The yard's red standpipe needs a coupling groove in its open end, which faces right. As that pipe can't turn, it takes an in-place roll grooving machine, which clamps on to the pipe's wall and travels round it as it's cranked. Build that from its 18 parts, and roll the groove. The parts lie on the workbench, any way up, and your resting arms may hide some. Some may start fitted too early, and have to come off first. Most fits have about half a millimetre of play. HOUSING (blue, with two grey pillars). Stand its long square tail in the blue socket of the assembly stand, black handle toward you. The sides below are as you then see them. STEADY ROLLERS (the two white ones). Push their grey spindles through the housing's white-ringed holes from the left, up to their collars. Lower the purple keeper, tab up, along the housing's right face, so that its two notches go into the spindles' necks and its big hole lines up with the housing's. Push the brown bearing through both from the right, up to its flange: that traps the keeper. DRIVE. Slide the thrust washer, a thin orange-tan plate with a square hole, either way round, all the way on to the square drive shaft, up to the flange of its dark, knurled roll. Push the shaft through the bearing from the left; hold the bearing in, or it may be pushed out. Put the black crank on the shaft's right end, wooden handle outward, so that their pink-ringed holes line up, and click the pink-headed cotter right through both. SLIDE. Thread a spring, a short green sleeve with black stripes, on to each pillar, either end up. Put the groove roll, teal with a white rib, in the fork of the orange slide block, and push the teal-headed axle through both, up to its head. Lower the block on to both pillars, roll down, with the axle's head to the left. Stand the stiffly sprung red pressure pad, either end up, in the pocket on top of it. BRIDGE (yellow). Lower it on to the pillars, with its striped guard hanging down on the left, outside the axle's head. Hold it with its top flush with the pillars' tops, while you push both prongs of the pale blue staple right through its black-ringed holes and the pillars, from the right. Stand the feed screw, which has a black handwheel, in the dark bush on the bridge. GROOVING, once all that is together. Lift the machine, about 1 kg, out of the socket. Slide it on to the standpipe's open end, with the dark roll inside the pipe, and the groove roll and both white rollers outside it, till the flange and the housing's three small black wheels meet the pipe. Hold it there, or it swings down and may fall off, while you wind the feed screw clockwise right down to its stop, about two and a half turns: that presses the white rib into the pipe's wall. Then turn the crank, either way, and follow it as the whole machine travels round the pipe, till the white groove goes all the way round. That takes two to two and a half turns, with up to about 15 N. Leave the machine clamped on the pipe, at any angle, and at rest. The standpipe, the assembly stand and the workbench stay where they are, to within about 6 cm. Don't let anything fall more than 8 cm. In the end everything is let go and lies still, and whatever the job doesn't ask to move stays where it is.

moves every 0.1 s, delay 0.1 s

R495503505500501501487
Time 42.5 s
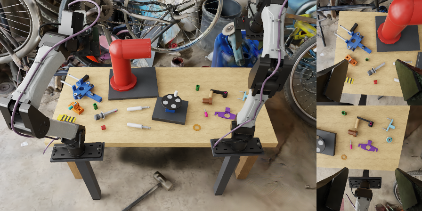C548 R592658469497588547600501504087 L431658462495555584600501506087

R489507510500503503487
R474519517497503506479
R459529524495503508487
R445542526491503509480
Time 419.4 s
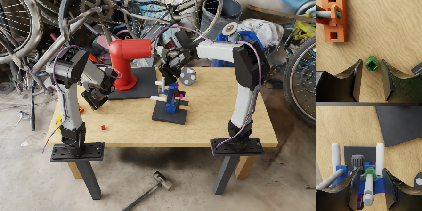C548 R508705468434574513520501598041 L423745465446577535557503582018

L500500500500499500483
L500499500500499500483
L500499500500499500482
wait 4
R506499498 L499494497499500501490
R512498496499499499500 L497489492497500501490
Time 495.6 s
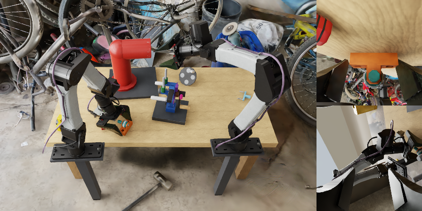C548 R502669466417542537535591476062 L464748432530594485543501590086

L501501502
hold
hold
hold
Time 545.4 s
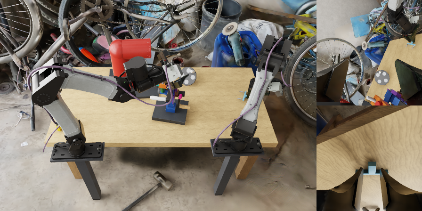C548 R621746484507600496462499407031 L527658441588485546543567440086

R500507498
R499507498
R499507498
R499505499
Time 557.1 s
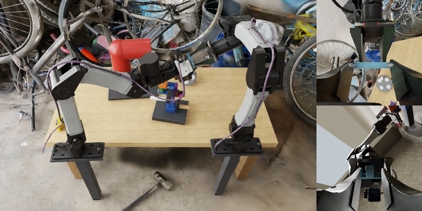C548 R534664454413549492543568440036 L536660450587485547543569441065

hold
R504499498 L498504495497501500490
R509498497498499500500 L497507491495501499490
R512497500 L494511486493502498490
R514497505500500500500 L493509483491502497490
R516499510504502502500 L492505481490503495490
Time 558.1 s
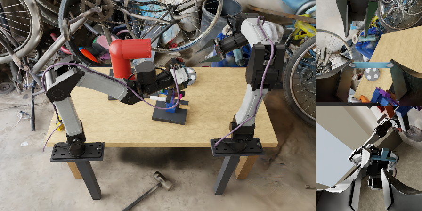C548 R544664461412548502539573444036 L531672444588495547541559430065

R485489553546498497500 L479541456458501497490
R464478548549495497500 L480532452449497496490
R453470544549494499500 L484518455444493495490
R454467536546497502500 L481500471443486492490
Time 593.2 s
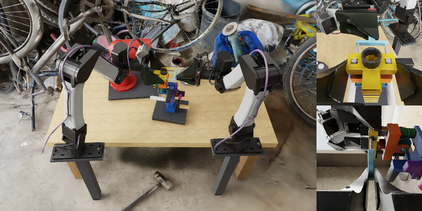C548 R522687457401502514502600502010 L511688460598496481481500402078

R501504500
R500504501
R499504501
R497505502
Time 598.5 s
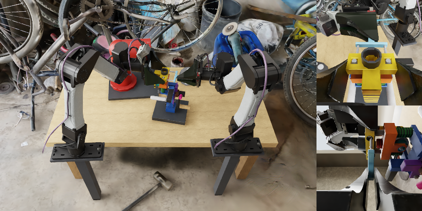C548 R523688457401502514503600501010 L511688459598497480480500402078

R495498501
R496498501
R496498501
R496498501
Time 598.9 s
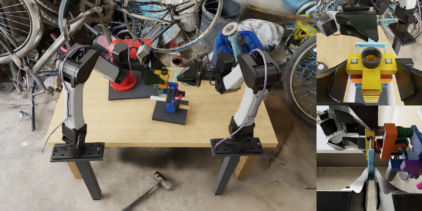C548 R523688457401502514502600501010 L511688459598497480480500402078

R496498501
R497498501
R498499502
hold
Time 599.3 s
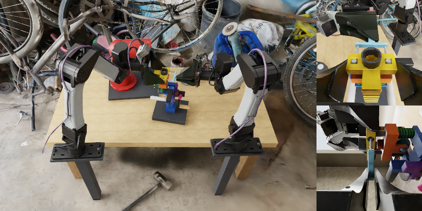C548 R522688457401502514502600501010 L511688459598497480480500402078

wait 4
R499500501500499499491
R497500502
R496500503
R495500503
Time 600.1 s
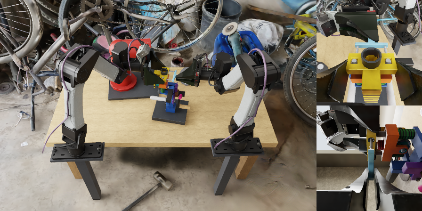C548 R521688457401502514502600501010 L511688459598497480480500402078

R495500503
R494500502
R493500502
R492500502
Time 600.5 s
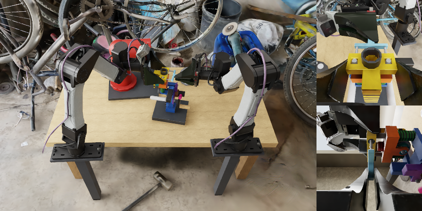C548 R520688458401502514502600501010 L511688460598497480480500402078

R491500502
R491500502
R491500502
R493500501
R495500501
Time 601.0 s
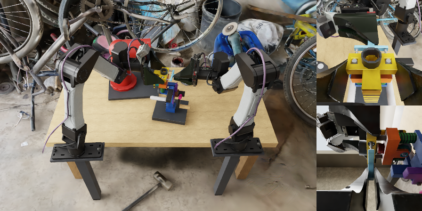C548 R519688458401502514502600501010 L511688460598497480480500402078

R495501501
R496501501
R496501501
R496501501
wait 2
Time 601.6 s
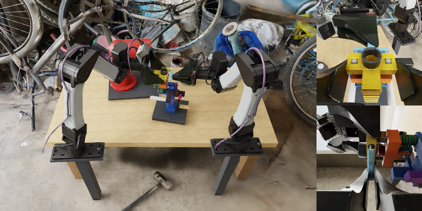C548 R518688458401502514502600501010 L511688460598497480480500402078

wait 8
R500501500
R498501501
R497501501
R495501501
R493501502
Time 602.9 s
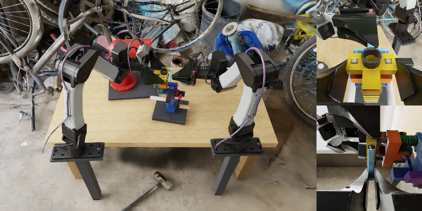C548 R518688458401502513502600501010 L511688460598497480480500402078

R492501502
R492501502
R492501501
R493501501
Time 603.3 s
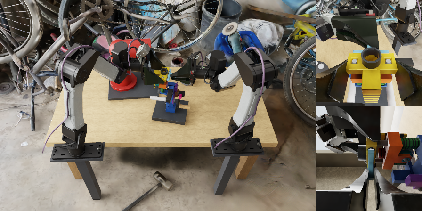C548 R516688459401502513503600502009 L511688460598497481481500402078

R494501501
R494501501
R494501501
R494501501
R494501501
R494501501
R494501501
R494501501
R494501501
R494501501
R494501501
R494501501
R494501501
R494501501
R494502502 L502500498
R493502504500502500492 L503500496501501500490
R492502504499503499492 L505499494
R492502504499504499492 L507498493501502499490
R492500504500503499492 L508498491501503499490
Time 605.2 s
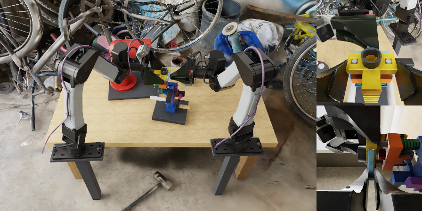C548 R515688459401503513503600501009 L511688460598497481481500402078

R493498505501503499492 L510497490501504499490
R493496505503502500492 L510497490501504499490
R493493505504501502492 L509497490501504499490
R493494505504502502492 L510497490501504499490
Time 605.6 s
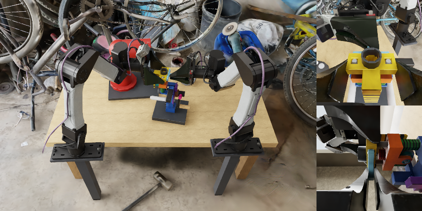C548 R515688459401503512503600501009 L511688460598497481481500402078

R493495506504503503492 L510497490501504499490
R493497506502504502492 L510497490501504499490
R493500505501505501492 L510497490501504499490
R493499505501504500492 L510497490501504499490
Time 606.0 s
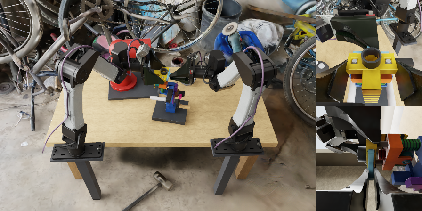C548 R515688459401502512503600502009 L511688460598497481481500402078

R493498505502504500492 L510497490501504499490
R493498505502504500492 L510497490501504499490
R493498505502504500492 L510497490501504499490
R493498505502504500492 L510497490501504499490
R493498505502504500492 L510497490501504499490
R493498505502504500492 L510497490501504499490
R493498505502504500492 L510497490501504499490
R493498505502504500492 L510497490501504499490
R493498505502504500492 L510497490501504499490
R493498505502504500492 L510497490501504499490
R493498505501504500492 L510497490501504499490
R493498505502504500492 L510497490501504499490
R493498505502504500492 L510497490501504499490
R493498505502504500492 L510497490501504499490
R497499501501501500492 L505499495500502500490
R500501498500498500492 L500500500500500500490
R500501499500499500492
R499501500
R499500500500500500524 L501500499500500500514
R499500500500500500524 L501500499500500500509
R500500500500500500520 L500500499500501500509
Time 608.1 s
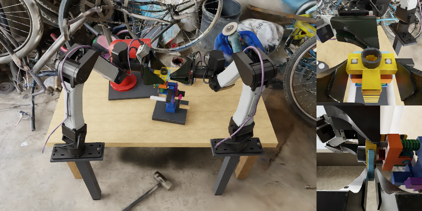C548 R515689459401503511504600501031 L512688459598497481481500402085

R501497501 L497501501
R501495501 L496501502
R501495501 L497502501
R501495501 L498501500
R501495501 L498501500
R501496501 L498501500
R501496501 L498501500
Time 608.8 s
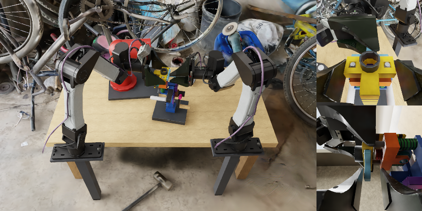C548 R515689458401504511504600501032 L512688459598497481481501402086

R501496501 L498501500
R501497501
R501497501
hold
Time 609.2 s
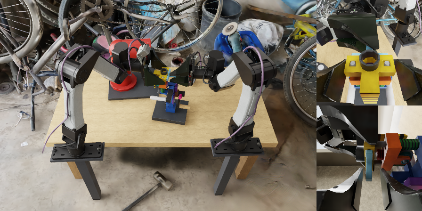C548 R515688458401503511503600501032 L512688459598497480480501402086

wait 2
R505500499500499500500
R511500499500497500500
R518501500
R522501501500497499500
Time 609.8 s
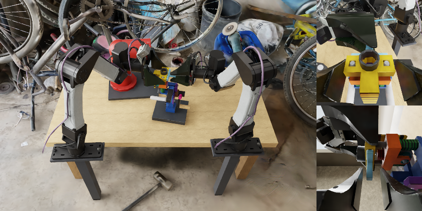C548 R517688460401503512503600501032 L512688459598497480480500402086

R522503501501497499500
R522505501501497498500
R518510504504498497500
R515515508505499495500
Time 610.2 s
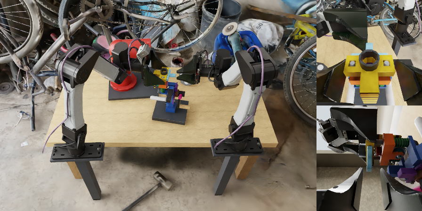C548 R524689463401503515503600504032 L512688459598497480480500402086

R515522514509500493500
R517530520511502491500
R525542530515504487500
R530550536518505485500
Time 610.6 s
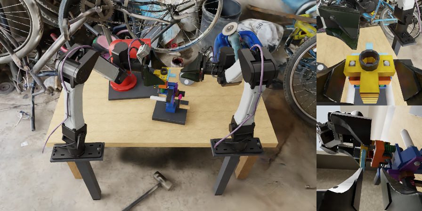C548 R529693471402507521511598518032 L512688459598497480480500402086

R536554541522505483500
R539556542523504481500
R542556542524503480500
R544555542524502479500
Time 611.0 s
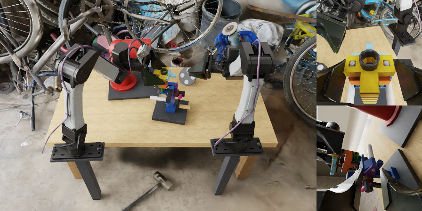C548 R542706487407516532529586541032 L512688459598497480480500402086

R545552540523501479500
R544550539522500480500
R532543533518500484500
R521538527514500488500
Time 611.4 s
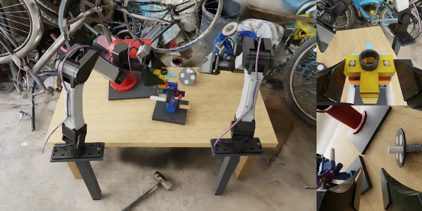C548 R557719505413525543548563560032 L512688459598497480480500402086

R504532512505498494500
R493525503500497498500
R492516499499497499500
R493510497499497500500
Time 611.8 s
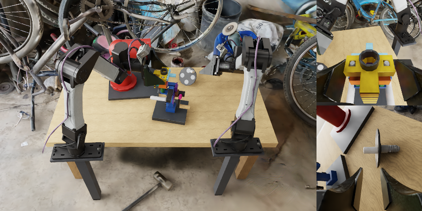C548 R558725508415528544551560561032 L512688459598497480480500402086

R493508497499497500500
R493508496499497500500
R494507496499497500500
R493507496499496501500
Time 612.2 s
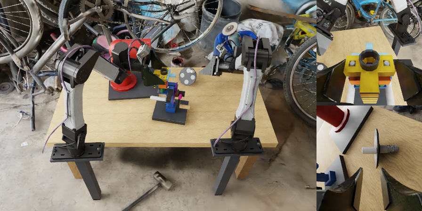C548 R558725508415528545552560561032 L512688459598497480480500402086

R495507496499497501500
R496505496
R498502496
R498500496
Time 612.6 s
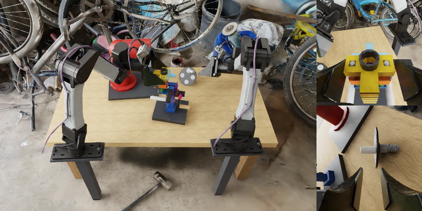C548 R557727508414528543551560562032 L512688459598497480480500402086

R498499497
R498500497
R499500497
R499501498
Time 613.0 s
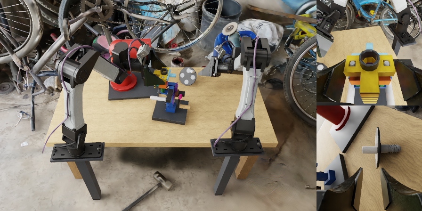C548 R556726507414527542550560562032 L512688459598497480480500402086

R500501498
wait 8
R497502503501500500494
R494503508503501500494
R487510512503501500494
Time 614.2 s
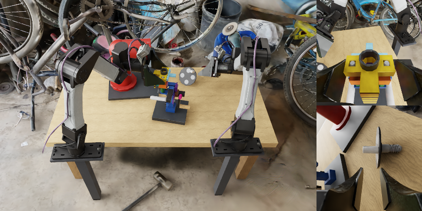C548 R556727507413527542549560563027 L512688459598497480480500402086

R482516514
R483517513500502500500
R487514514500503500500
R491508516501504499495
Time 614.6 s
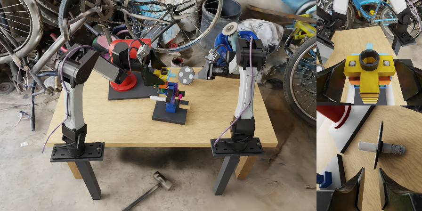C548 R549734507412526539547562564025 L512688459598497480480500402086

R493506517501504499495
R494504517501503499500
R494503516501503499500
R497500515502503499500
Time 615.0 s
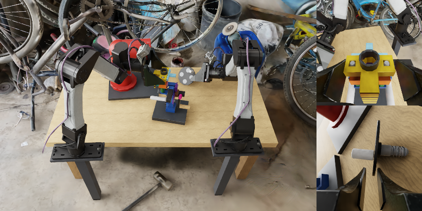C548 R546737508412527538546563562020 L512688459598497480480500402086

R499498514502503499500
R501496515502503499500
R502496515502503499500
R502496514502504499500
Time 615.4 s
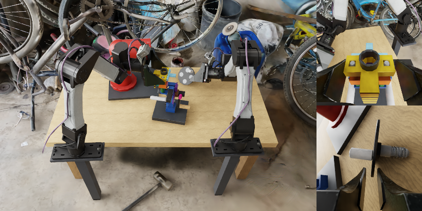C548 R546737508412527538546563563020 L512688459598497480480500402086

R502497513502503499500
R502498510502503499500
R501498508
R500499504
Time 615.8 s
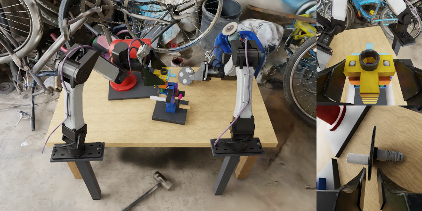C548 R546737511413527541548561562020 L512688459598497480480500402086

R500499502
hold
hold
hold
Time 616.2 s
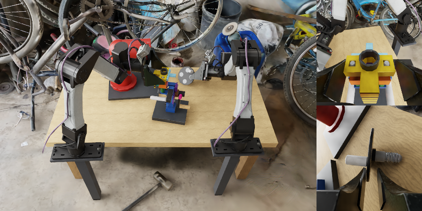C548 R547737511413527542549561562020 L512688459598497480480500402086

R504498496499499500500
R508496492497499500500
R513492490497499500500
R517487487497499500500
R519481486
R521475485
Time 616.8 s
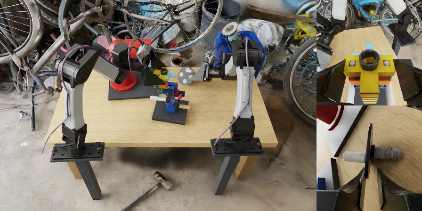C548 R550737510414529541550562560020 L512688459598497480480500402086

R520472484
R518474481499497501500
R517476480499497501506
R517476480499498501506
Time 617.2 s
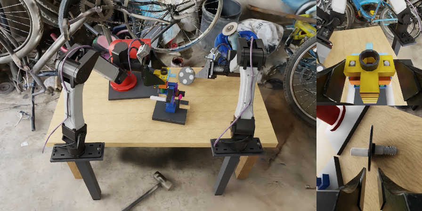C548 R554732510414529542550561561022 L512688459598497480480500402086

R514477485501498501506
R511478488502499501500
R503487489
R497493489500498502500
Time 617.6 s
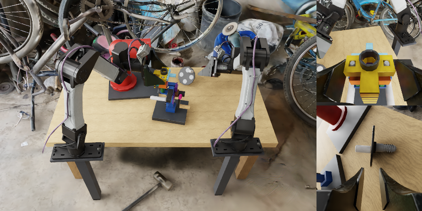C548 R557728509414529543551560562028 L512688459598497480480500402086

R497494489499498502500
R500493491
R500493491
R500493491
R500493491
R500493491
R500492492
